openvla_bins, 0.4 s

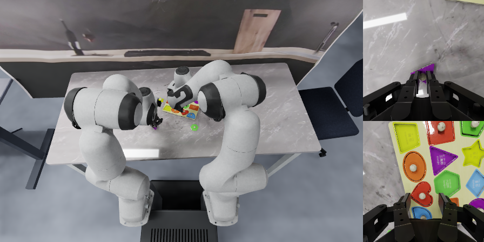R 13 -86 1277, 3 49 87, 50 -76 41, 46. L -170 23 1244, 3 50 87, 98 16 -12, 12. Camera 1121, -2 -49 -87

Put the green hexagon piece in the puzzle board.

169 153 111 129 171 203 137 127 107 131 129 120 116 0
